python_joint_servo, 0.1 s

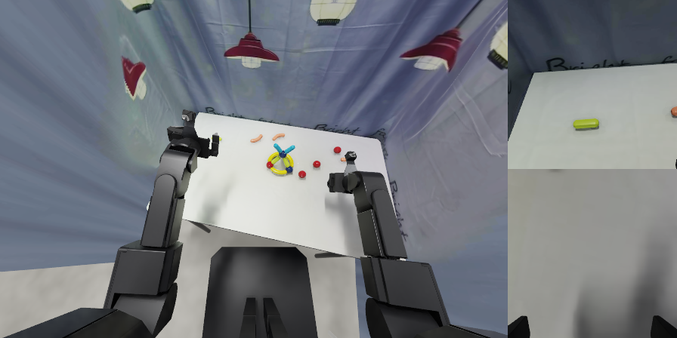R joints 2 9 -6 -95 -10 1 72, 477 -293 101, 37 -3 -93, -8 -100 0, 65. L joints 3 -8 -4 105 0 -4 -39, 589 203 266, 92 -6 -38, -13 -98 -15, 99. Torso joints 0. Base. Camera 220 26 672, 50 0 -87, 0 -100 -1
right.servo_j([0.038, 0.165, -0.107, -1.654, -0.167, 0.009, 1.248])
right.gripper.move(0.065)
left.servo_j([0.054, -0.136, -0.067, 1.829, 0.007, -0.071, -0.689])
left.gripper.move(0.099)
torso.move(0.000)
base.move(0.000, 0.000, 0.000)

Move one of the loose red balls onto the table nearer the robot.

base.move(0.010, -0.001, 0.007)
